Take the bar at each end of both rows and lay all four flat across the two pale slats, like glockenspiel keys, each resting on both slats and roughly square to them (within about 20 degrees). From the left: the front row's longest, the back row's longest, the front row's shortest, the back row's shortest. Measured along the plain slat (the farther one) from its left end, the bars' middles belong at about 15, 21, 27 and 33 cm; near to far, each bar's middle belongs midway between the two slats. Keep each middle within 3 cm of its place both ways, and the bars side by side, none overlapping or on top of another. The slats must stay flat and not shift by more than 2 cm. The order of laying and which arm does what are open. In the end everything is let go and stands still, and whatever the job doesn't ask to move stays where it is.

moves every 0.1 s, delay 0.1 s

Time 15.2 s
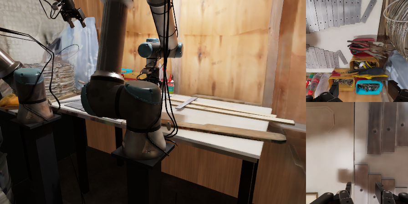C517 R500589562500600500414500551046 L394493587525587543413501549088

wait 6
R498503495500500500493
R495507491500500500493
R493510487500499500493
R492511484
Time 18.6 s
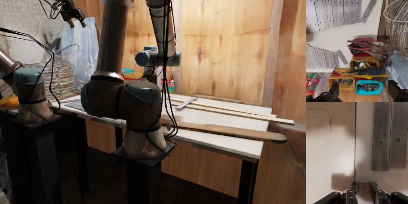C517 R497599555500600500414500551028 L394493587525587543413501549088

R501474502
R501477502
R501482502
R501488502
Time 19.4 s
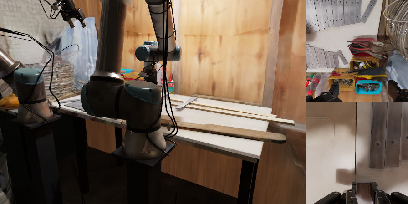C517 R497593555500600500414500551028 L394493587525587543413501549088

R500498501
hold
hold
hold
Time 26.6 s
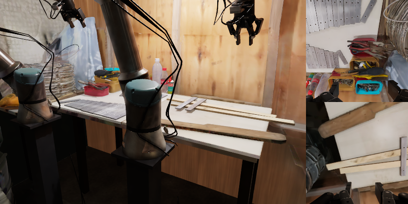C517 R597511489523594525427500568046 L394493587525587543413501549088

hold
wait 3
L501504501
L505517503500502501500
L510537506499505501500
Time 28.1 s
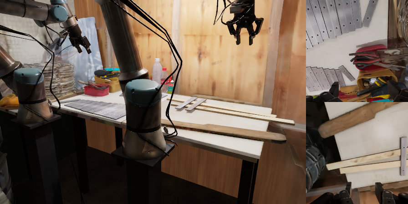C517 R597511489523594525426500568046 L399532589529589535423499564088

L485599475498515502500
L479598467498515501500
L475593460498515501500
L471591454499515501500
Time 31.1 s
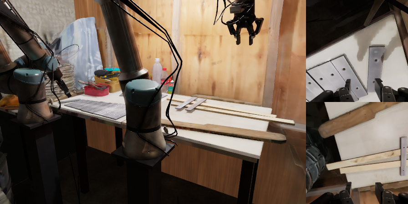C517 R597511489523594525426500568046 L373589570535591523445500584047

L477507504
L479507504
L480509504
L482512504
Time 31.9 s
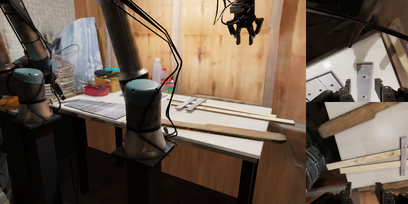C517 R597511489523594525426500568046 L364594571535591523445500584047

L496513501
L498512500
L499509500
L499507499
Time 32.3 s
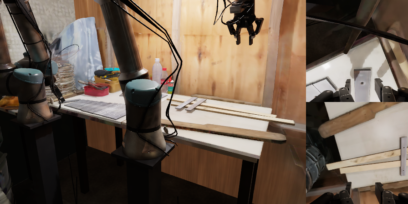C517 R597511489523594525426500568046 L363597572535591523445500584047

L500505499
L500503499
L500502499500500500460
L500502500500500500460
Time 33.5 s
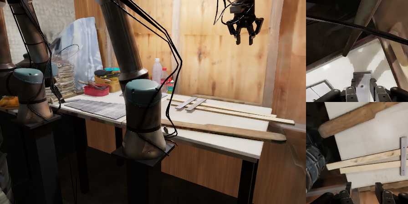C517 R597511489523594525426500568046 L363599572535591524445500584028

L505486497
L509483497
L513483496
L515483495
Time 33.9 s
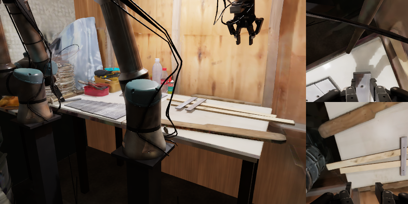C517 R597511489523594525426500568046 L364596571535591523445500584028

L517483494
L517484493
L515486494
L516487495
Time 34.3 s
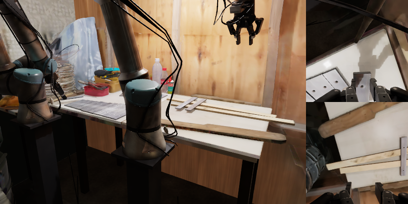C517 R597511489523594525426500568046 L367592570535591523445500584028

L517488495
L518488495
L519488495
L520487495
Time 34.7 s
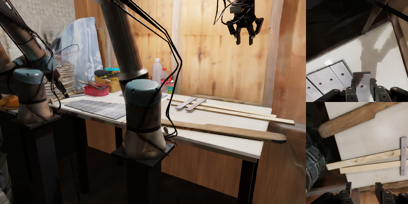C517 R597511489523594525426500568046 L371589569535591523445500584028

L520488496
L519488496
L516490497
L515491497
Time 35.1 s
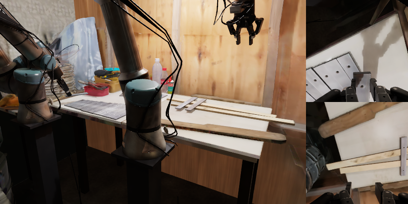C517 R597511489523594525426500568046 L376587567535591523445500584028

L514491498
L513491498
L512491498
L512492498
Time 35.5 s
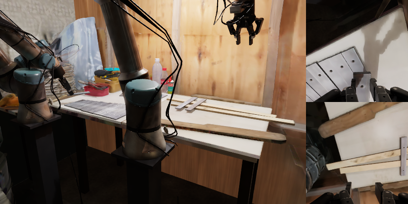C517 R597511489523594525426500568046 L379585567535591523445500584028

L511492498
L510493498
L509494499
L508494499
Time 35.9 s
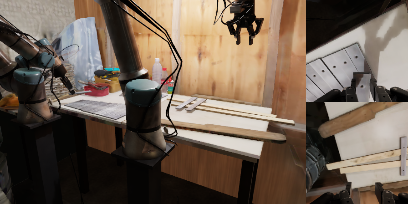C517 R597511489523594525426500568046 L382583566535591523445500584028

L507495499
L507495499
L506495499
L506495500
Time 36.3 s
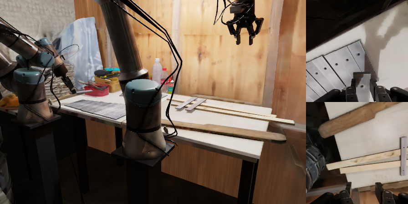C517 R597511489523594525426500568046 L384582566535591523445500584028

L505496500
L504496500
L504496500
L504496500
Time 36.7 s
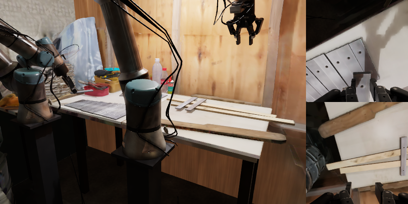C517 R597511489523594525426500568046 L385582565535591523445500584028

L504496500
L504496500
L504496500
L504497500
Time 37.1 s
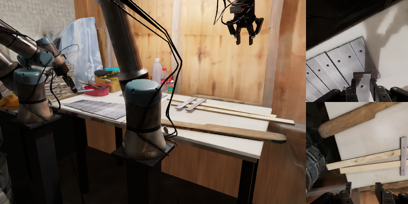C517 R597511489523594525426500568046 L386581565535591523445500584028

L504497500
L504497500
L504497500
L503497500
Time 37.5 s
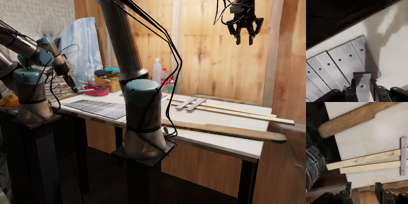C517 R597511489523594525426500568046 L387581565535591523445500584028

L502497500
L501498500
L501498500
hold
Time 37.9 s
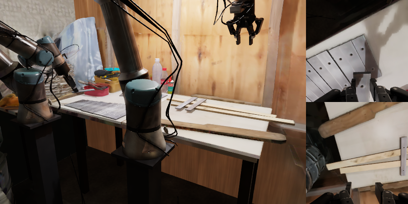C517 R597511489523594525426500568046 L387581565535591523445500584028

hold
hold
L502498502
L509493507499499500490
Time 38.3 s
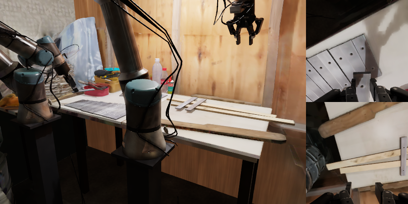C517 R597511489523594525426500568046 L387580565535591523445500584028

L520487515498498501490
L535479524497497501490
L552471533497495502490
L571465540496494503490
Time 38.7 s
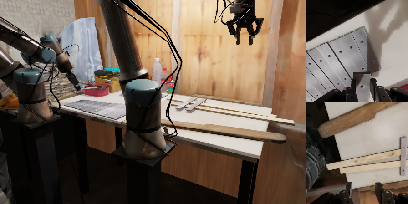C517 R597511489523594525426500568046 L392577568535591523444501583028

L591462546496492503490
L611461548496491504490
L592471537497493503490
L607473535497492503490
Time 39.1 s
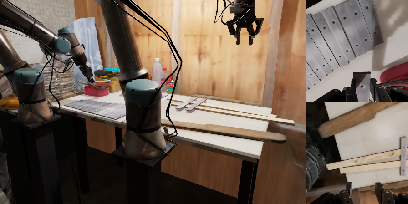C517 R597511489523594525426500568046 L411568578531592522439502579028

L625477531498492503490
L603483523498493502490
L624487519499492503490
L644493511499491503490
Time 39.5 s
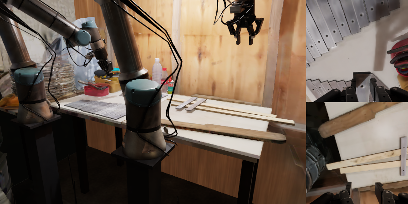C517 R597511489523594525426500568046 L438561586528594522434502575028

L618497506500493502490
L639503497500491502490
L603505494500494501490
L625512484501492501490
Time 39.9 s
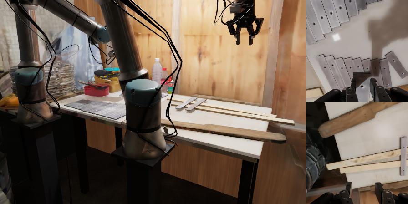C517 R597511489523594525426500568046 L468559588524594523429501571028

L644520470502491501490
L619519473502493501490
L634528459502492500490
L597523467502494500490
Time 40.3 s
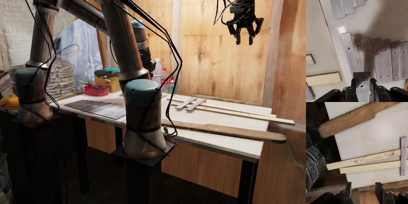C517 R597511489523594525426500568046 L499562583522594526425500566028

L611532453502494499490
L621540439503493499490
L598535447502494499490
L604542435503494499490
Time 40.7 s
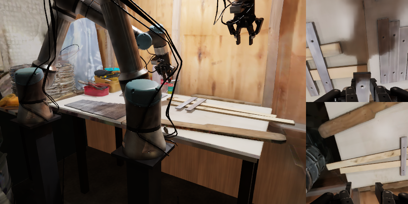C517 R597511489523594525426500568046 L526568573521593529421499562028

L602547427503494498490
L579539441502495498490
L577543435502495498490
L570544434502495498490
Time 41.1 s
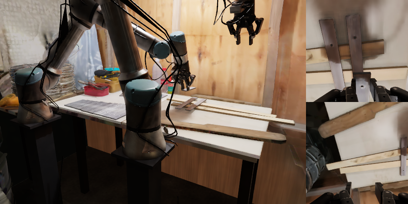C517 R597511489523594525426500568046 L550578557521592532418499558028

L565544434502495498490
L556540439502496498490
L541533452502497498490
L526523468
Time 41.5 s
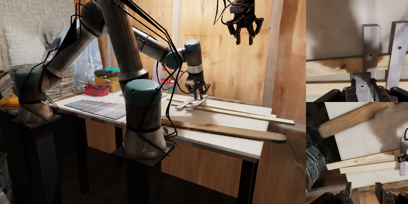C517 R597511489523594525426500568046 L565587542522591534416500554028

L514515482
L507510491
L503507496
L501506499
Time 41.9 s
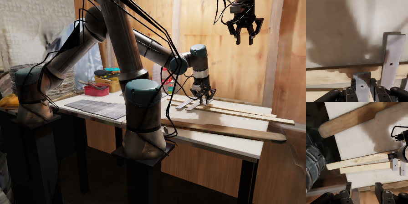C517 R597511489523594525426500568046 L570590535523591536415500553028

L500505500
L500503501
hold
hold
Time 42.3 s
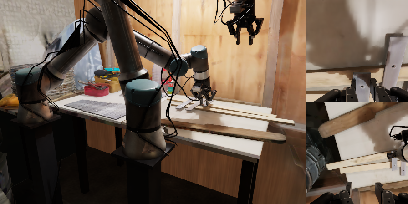C517 R597511489523594525426500568046 L571592535522591536415500553028

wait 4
L499504501
L499508500
L499511500
L499513499
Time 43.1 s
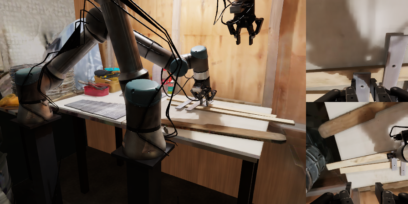C517 R597511489523594525426500568046 L571592535523591536415500553028

L499514499
L499512499
L499509499
L499507499500500500518
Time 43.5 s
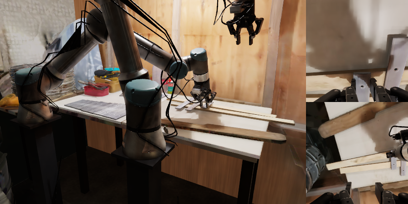C517 R597511489523594525426500568046 L571595535523591536415500553028

L499504499500500500518
L499503499500500500518
L500502499500500501518
L500496499500500501517
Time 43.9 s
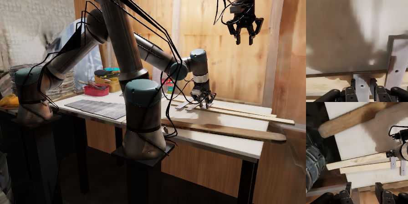C517 R597511489523594525426500568046 L571596535523591536415500553038

L500489499
L501482499
L501477500
L501472499
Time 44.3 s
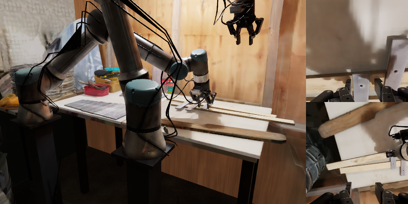C517 R597511489523594525426500568046 L570595535522591536415499553046

L501476499
L501482500
L501487500
L501491500
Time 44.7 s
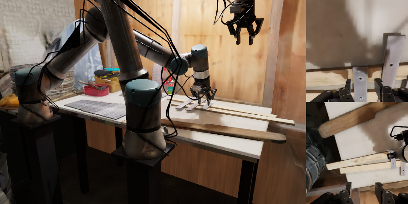C517 R597511489523594525426500568046 L570591535521591536415499553046

L501493500
L501494499
L501495500
L501496500
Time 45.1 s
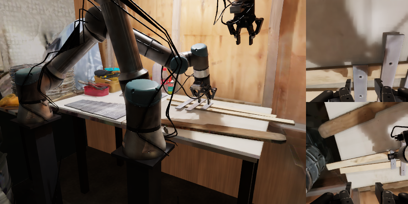C517 R597511489523594525426500568046 L570589535522591536415499553046

L501498500
hold
hold
hold
